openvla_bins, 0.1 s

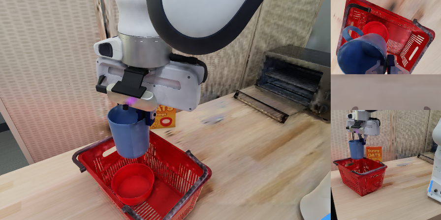R -40 17 396, -4 84 55, 92 24 -30, 5. Camera 502, -2 -85 -53

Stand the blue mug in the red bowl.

128 128 128 128 128 128 0
